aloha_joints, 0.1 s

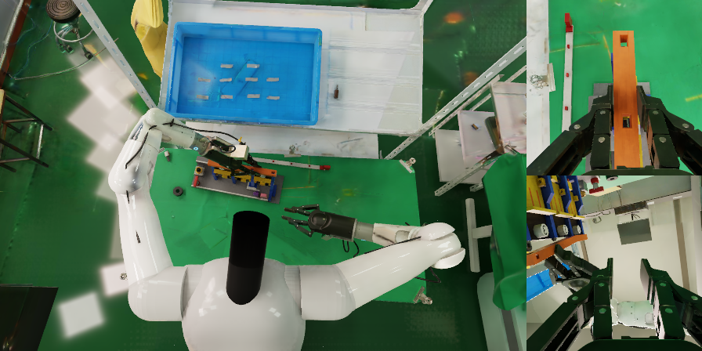R joints -70 22 15 73 33 -84 112, 246 -134 239, 27 92 -28, -93 32 18, 27. L joints -117 69 94 -29 40 87 8, 418 -29 216, -14 -73 -67, -98 20 -1, 22. Camera 40 -42 1347, 30 -1 -95, -1 -100 1
[-2.038, 1.207, 1.645, -0.505, 0.703, 1.517, 0.141, 0.23, -1.221, 0.378, 0.262, 1.279, 0.579, -1.461, 1.956, 0.28]

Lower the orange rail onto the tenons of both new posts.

[-2.048, 1.205, 1.653, -0.531, 0.711, 1.500, 0.122, 0.00, -1.221, 0.378, 0.262, 1.279, 0.579, -1.461, 1.956, 0.29]
